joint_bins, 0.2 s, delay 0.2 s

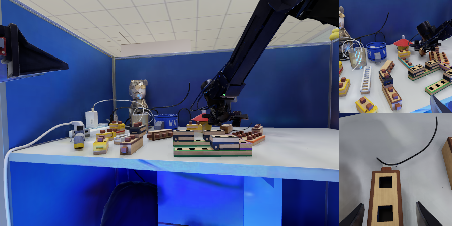R joints 15 135 95 3 40 28, 600 -259 44, 73 -47 -50, -54 -84 0, 50. L joints -19 3 2 2 14 1, 217 190 193, 85 -53 1, -53 -85 0, 88. Camera -54 -23 124, 100 1 -4, 1 -100 -1

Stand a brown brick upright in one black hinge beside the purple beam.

126 131 130 129 126 126 146 128 128 128 128 128 128 255
